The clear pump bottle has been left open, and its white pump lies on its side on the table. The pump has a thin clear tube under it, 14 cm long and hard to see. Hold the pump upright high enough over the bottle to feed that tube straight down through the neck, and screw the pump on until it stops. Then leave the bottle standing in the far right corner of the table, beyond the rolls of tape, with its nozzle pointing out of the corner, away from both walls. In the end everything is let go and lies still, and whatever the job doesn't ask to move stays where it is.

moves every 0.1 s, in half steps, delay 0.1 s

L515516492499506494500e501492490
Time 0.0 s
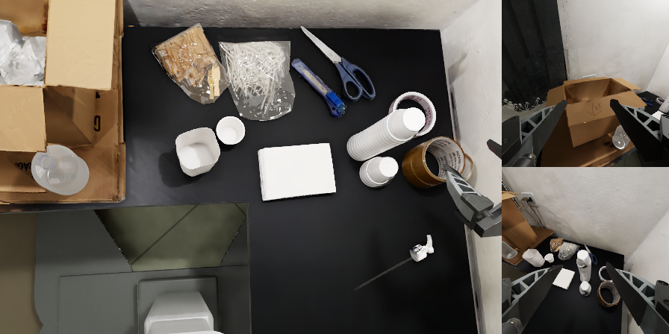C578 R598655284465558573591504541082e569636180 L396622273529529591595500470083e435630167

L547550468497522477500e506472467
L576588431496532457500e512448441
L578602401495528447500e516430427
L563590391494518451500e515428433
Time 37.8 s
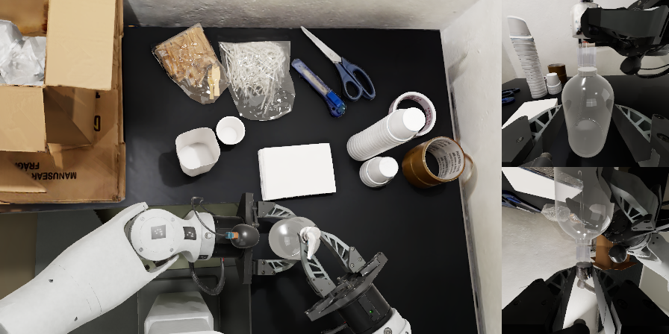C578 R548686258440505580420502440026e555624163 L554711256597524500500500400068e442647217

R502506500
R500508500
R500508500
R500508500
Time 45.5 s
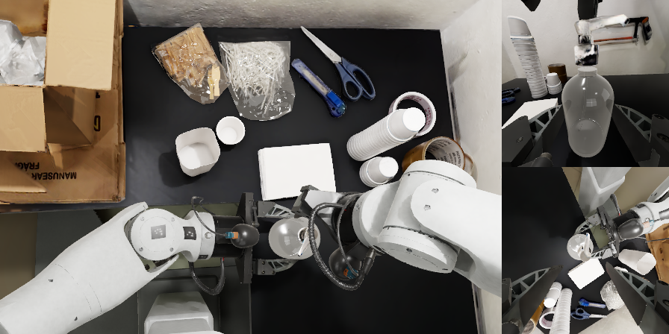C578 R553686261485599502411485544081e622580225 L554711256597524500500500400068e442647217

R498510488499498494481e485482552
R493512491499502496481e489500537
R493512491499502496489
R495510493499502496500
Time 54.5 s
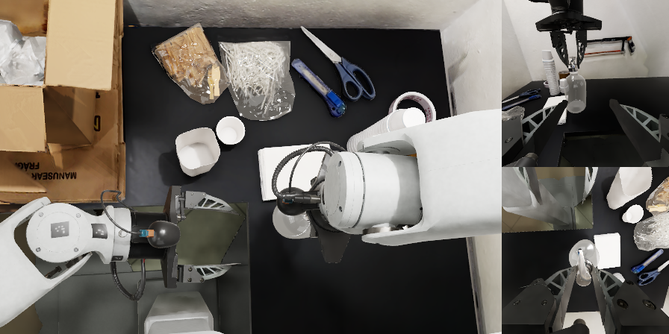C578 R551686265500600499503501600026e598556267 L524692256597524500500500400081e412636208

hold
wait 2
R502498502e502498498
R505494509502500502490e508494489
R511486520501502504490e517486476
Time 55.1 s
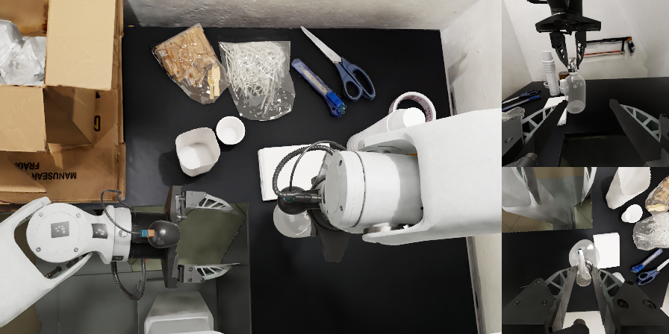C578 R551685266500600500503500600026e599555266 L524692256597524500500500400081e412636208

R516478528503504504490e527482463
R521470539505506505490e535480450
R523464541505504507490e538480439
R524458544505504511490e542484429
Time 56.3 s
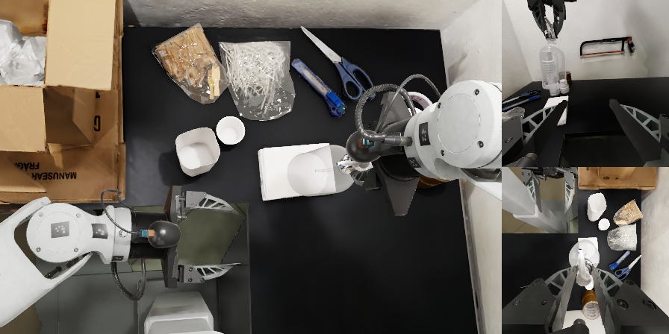C578 R559663281479598502495497600026e620562228 L524692256597524500500500400081e412636208

R488470515503480506490e513572476
R488472515503478504490e508570489
R488474515504478501490e504566503
R488476517503480496490e498560512
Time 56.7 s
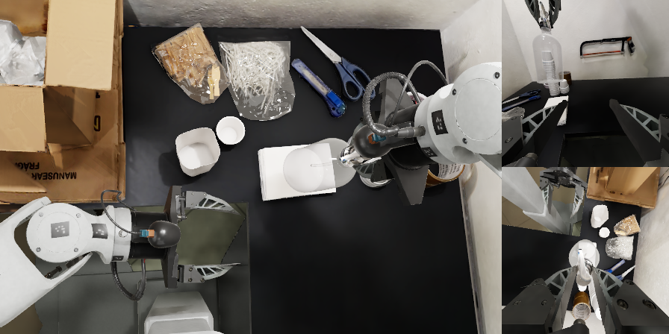C578 R557658282477597500482495598026e622574224 L524692256597524500500500400081e412636208

R490478517503480496490e495554520
R492480517504482497490e495542520
R496486512503488494490e494532517
R497488510501490494490e496522518
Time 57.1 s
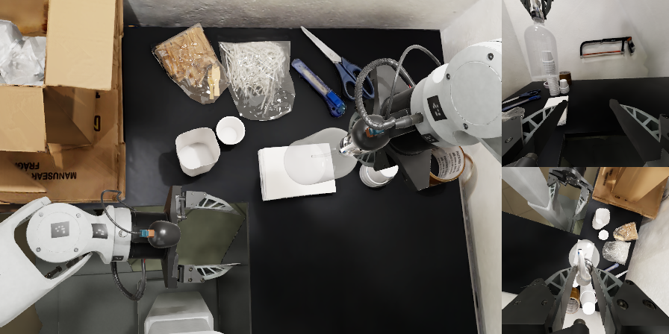C578 R556654285480598499468495595026e622584227 L524692256597524500500500400081e412636208

R499492508501494496490e496512512
R499496506e499504504
hold
hold
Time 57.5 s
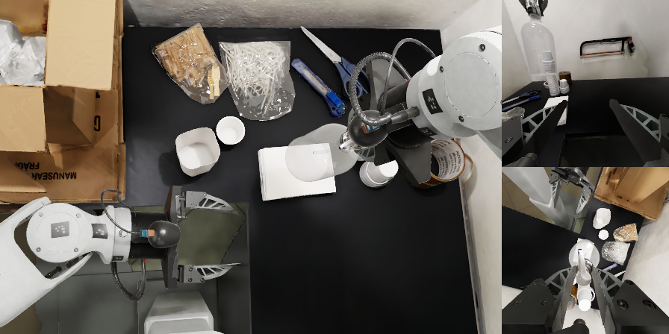C578 R555653286483598499465495593026e621586230 L524692256597524500500500400081e412636208

hold
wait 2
R503502504e500496498
R509504521504500501490e500500500
R516508545510502501490e497508504
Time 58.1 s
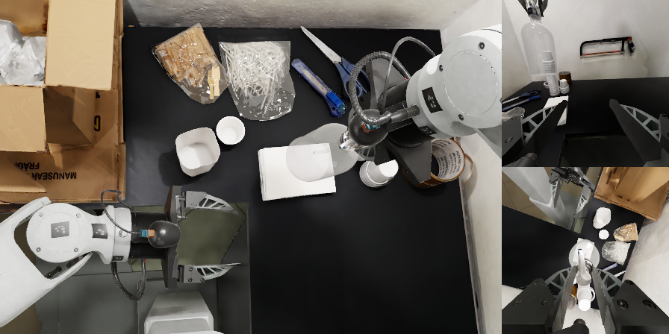C578 R556653288483598499465494593026e621587230 L524692256597524500500500400081e412636208

R525514566512502502490e497516510
R536520579512500502490e494520517
R546524595514502500490e491524521
R555528602514502498490e488526527
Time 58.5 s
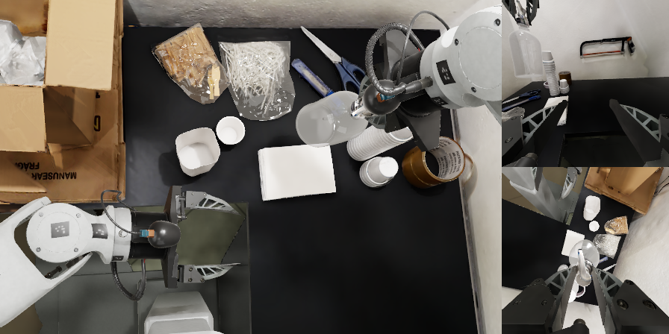C578 R563657304482598509465485592026e620590233 L524692256597524500500500400081e412636208

R563534605515500496490e486526530
R571538606515498494490e484526532
R575544601513496494490e481526536
R578548593511496491490e479526538
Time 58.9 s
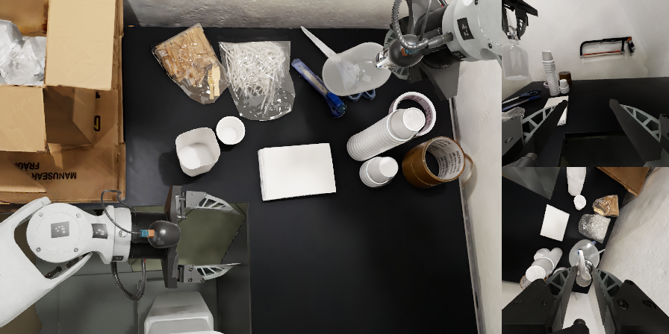C578 R575664322485597518462478590026e617595239 L524692256597524500500500400081e412636208

R580550581508494489490e476524541
R579552571504492488490e474520543
R579552561502490488490e472516543
R576550549500490488490e472514543
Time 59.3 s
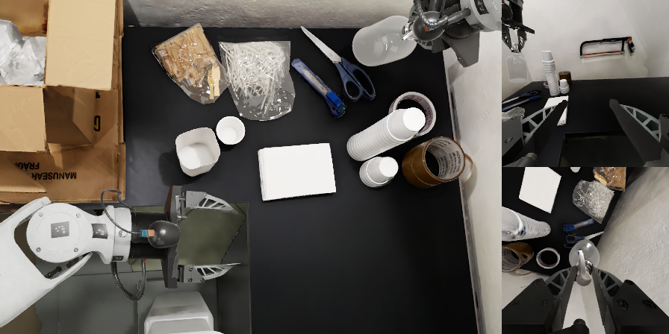C578 R593676340493597521453478585026e611600248 L524692256597524500500500400081e412636208

R572546538498490488490e472510541
R565542527496488487490e470508540
R560536518494488487490e471504538
R553530511491490489490e473502537
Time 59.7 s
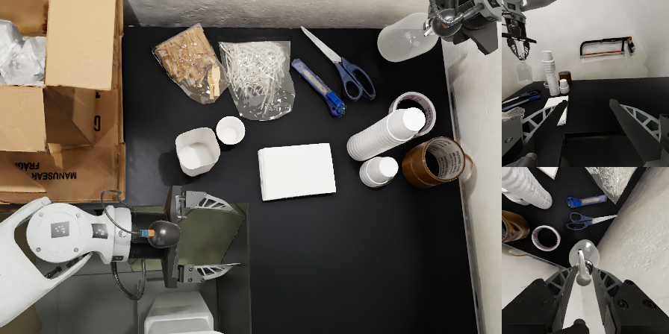C578 R605684345499598519444484581026e606602255 L524692256597524500500500400081e412636208

R548522504491490491490e475500533
R540516501493492491490e478500525
R532512500493494493490e483498520
R520508499495494495490e486498516
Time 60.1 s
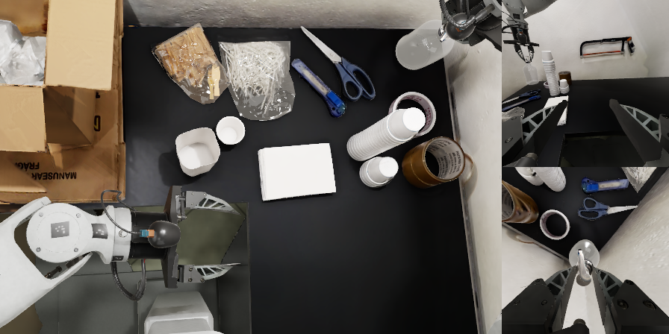C578 R615689345506599512437494578026e602602261 L524692256597524500500500400081e412636208

R514502500e493498509
R506500501e498498502
hold
hold
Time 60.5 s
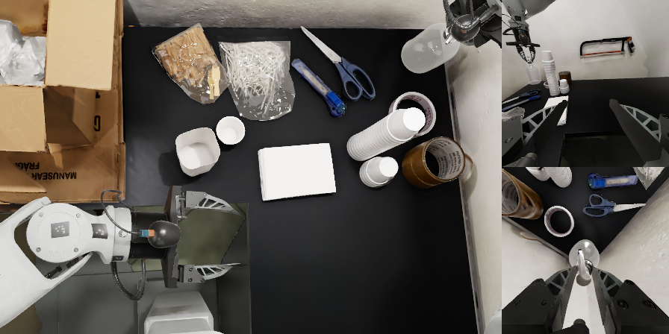C578 R616689345507599511436496577026e600602263 L524692256597524500500500400081e412636208

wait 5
R500502500
R500506500
R500508500
R500510498
R500508498
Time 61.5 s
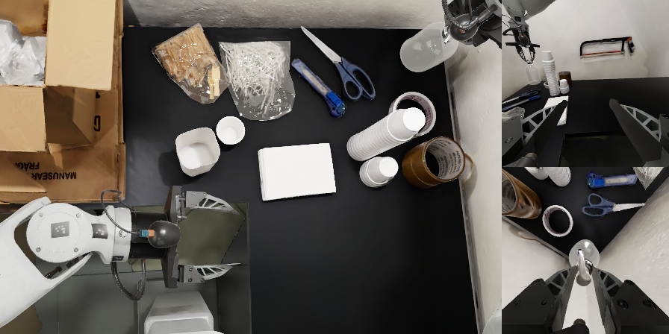C578 R616690346507599511436495577026e600602263 L524692256597524500500500400081e412636208

R501508496
R500510498
R503512496
R501512496
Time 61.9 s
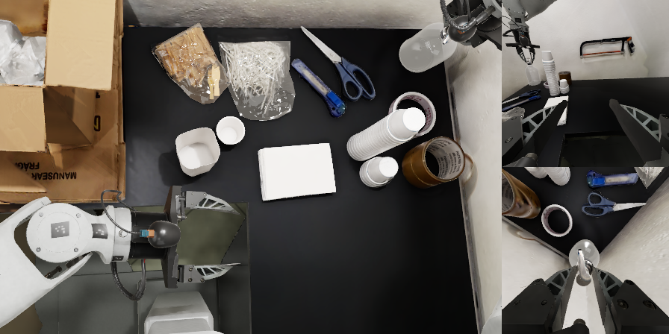C578 R616691346507599511436495577026e599603264 L524692256597524500500500400081e412636208

R501510496
R500510498
R502510498
R501510496
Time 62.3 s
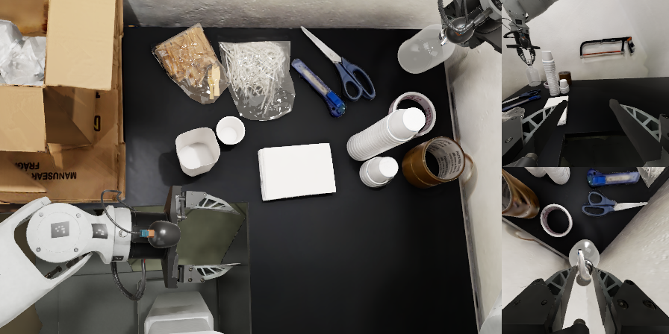C578 R616693346507599511436496577026e598603264 L524692256597524500500500400081e412636208

R501510496
R500510498
R500510498
R500500500
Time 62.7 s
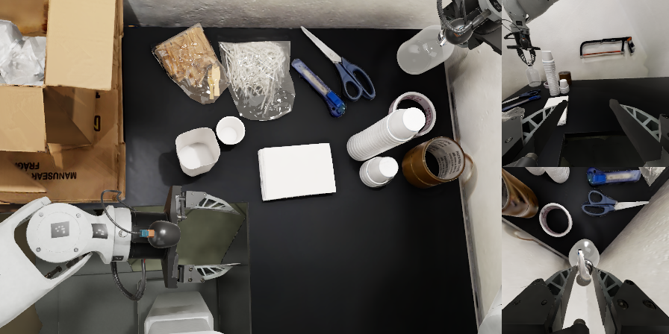C578 R616694346507599512436495577026e598603265 L524692256597524500500500400081e412636208

R500500500
hold
hold
hold
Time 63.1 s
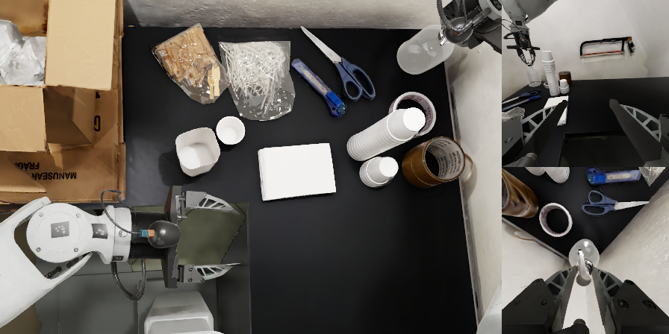C578 R616694346507599511436496577026e597603265 L524692256597524500500500400081e412636208

R500502500502500500530
R500502500502500500530
R500502498500500500525
R500500498500500500506
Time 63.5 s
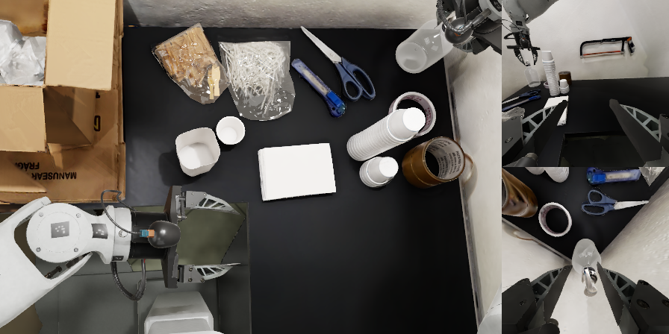C578 R616694346506599512436495577054e598604265 L524692256597524500500500400081e412636208

hold
hold
hold
R495480495
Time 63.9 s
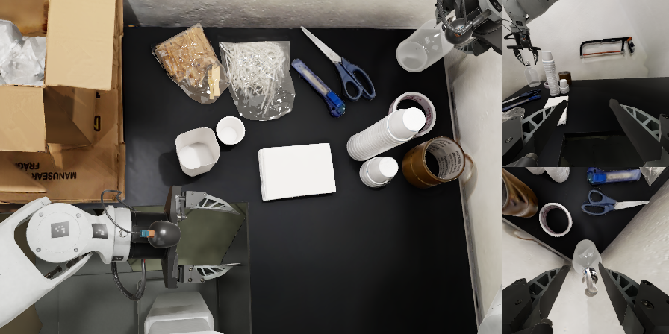C578 R617694346507599512436495577055e599603264 L524692256597524500500500400081e412636208

R491460489
R481440473
R471430460
R462432451
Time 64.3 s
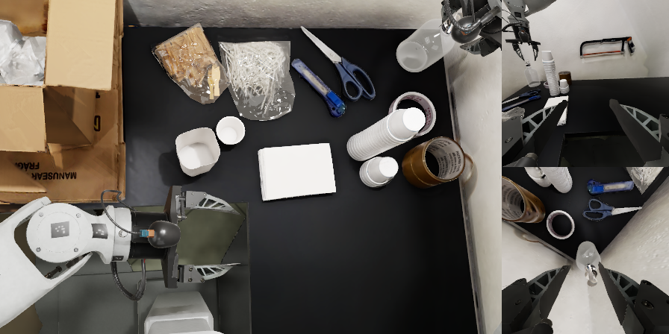C578 R614683340507599511437495578055e606600257 L524692256597524500500500400081e412636208

R455438446
R473464464
R489488488
hold
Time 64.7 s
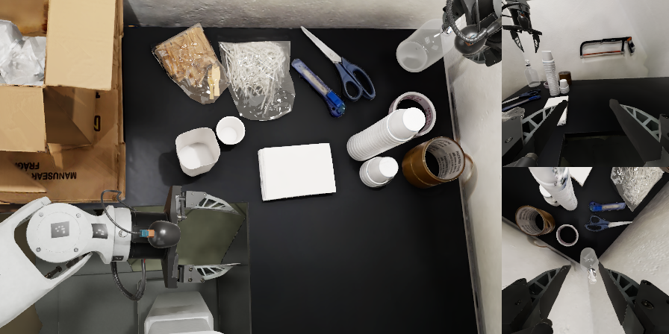C578 R608675334507599512436495577055e613596249 L524692256597524500500500400081e412636208

hold
hold
hold
hold
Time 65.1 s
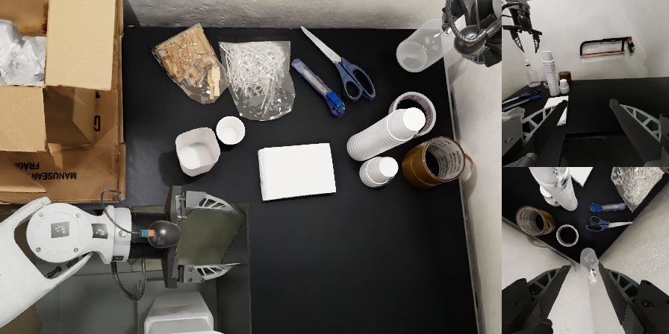C578 R608675334507599512436495577055e613596248 L524692256597524500500500400081e412636208

hold
hold
hold
hold
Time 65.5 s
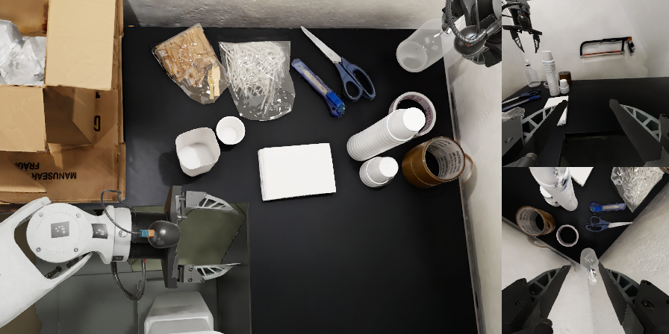C578 R608675334507599512436495577055e613596248 L524692256597524500500500400081e412636208

hold
hold
hold
hold
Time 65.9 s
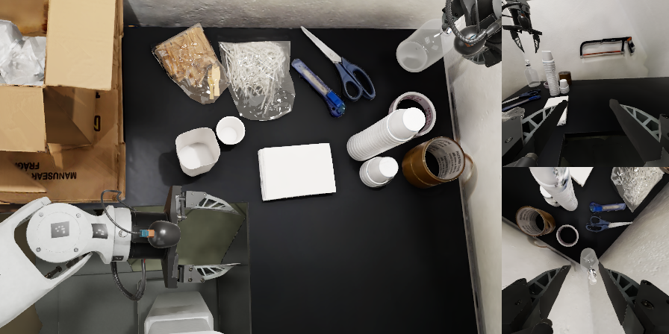C578 R608675334507599512436495577055e613596248 L524692256597524500500500400081e412636208

done
